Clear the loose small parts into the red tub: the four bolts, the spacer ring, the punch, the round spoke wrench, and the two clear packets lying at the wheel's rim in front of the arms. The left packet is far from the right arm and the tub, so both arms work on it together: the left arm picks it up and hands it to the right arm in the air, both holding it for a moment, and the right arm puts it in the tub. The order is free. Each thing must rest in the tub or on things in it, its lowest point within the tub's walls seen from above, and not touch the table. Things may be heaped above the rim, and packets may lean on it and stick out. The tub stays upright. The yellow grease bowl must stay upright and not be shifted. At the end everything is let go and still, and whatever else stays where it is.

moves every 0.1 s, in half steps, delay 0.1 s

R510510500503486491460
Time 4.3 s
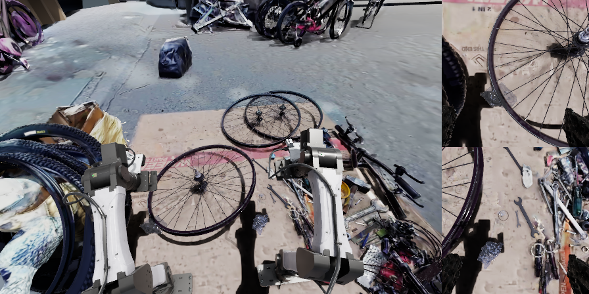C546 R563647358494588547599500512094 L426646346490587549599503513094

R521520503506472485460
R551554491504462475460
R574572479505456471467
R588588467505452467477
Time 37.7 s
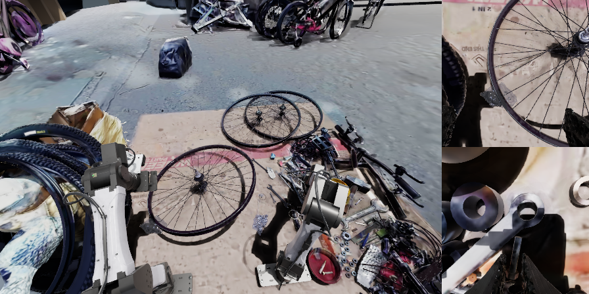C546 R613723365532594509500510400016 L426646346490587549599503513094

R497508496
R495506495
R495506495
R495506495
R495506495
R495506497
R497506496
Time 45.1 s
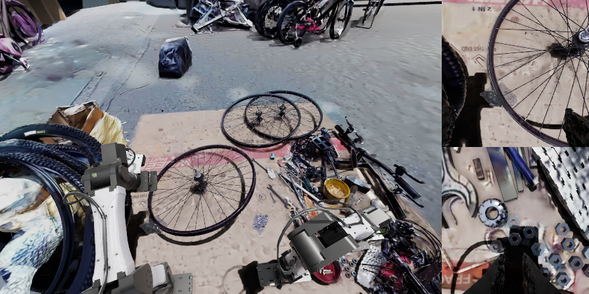C546 R632707316533594512520505402017 L426646346490587549599503513094

R601494627502454514500
R587498621499456518500
R579502617497458521500
R563506609496460523500
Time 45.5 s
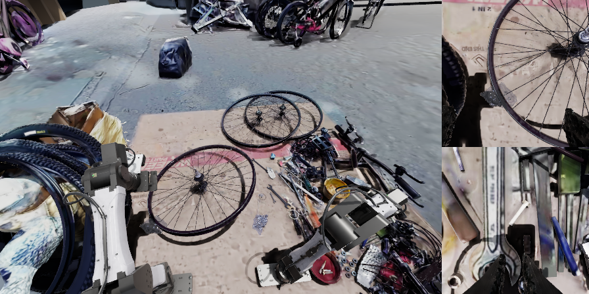C546 R655706337528594520538509408017 L426646346490587549599503513094

R548510603494460525500
R532516596494462523500
R521520590495462521500
R504548572493470521500
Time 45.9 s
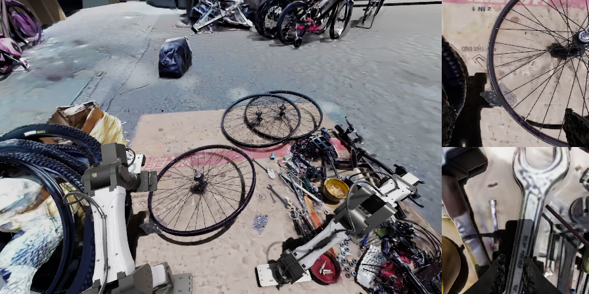C546 R672705355521594526553511416017 L426646346490587549599503513094

R496574560492478522500
R479582532490486522500
R470576515489490520500
R466548506493492517500
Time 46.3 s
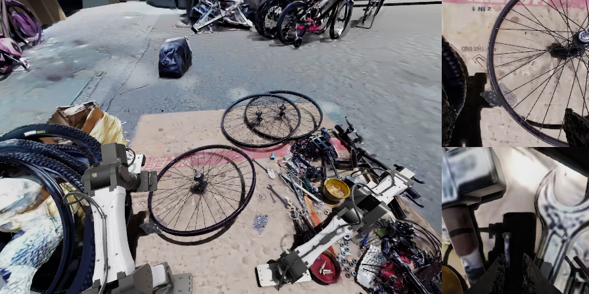C546 R677713364515595526559512420017 L426646346490587549599503513094

R475522506496494511500
R477516508497494509500
R477514508497494509500
R477514508497494509500
R477516508497494509500
R479514508497494509500
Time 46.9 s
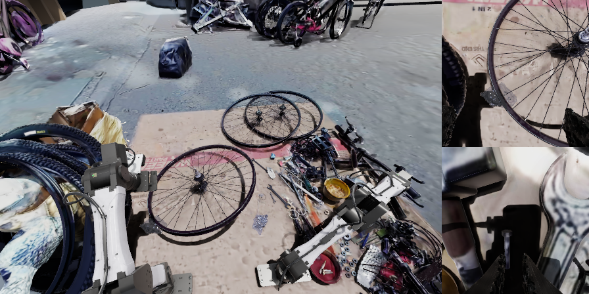C546 R675716364512596525560513421017 L426646346490587549599503513094

R485512505497496507500
R490508502
R496502499
hold
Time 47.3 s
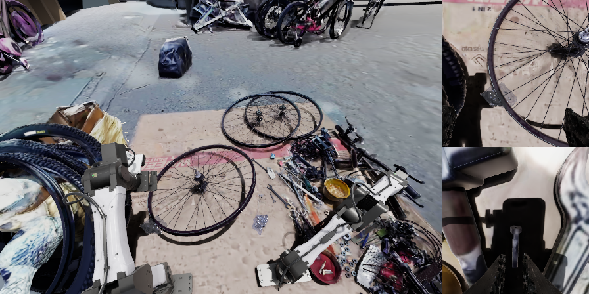C546 R673718365508597524561514422017 L426646346490587549599503513094

hold
hold
R502498500
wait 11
R500506502498500500500
R499516504497500505500
R501526506497500505500
R497538505495500507500
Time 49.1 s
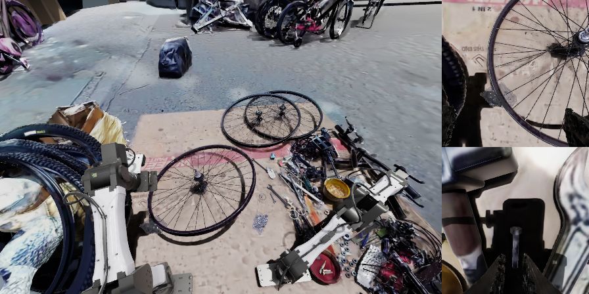C546 R674718365509597524561514422017 L426646346490587549599503513094

R490544500493500509500
R490540500493500509500
R492526499495500507500
R492516499
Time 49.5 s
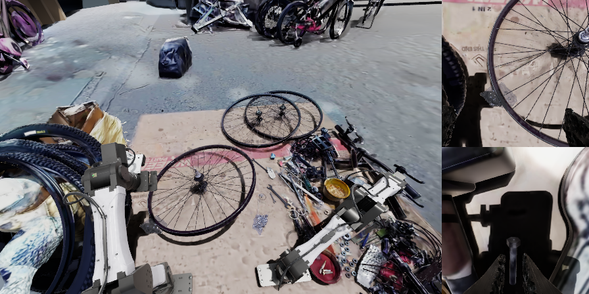C546 R674723366506597523561514422017 L426646346490587549599503513094

R489510498
R492510499
R492510499
R492510499
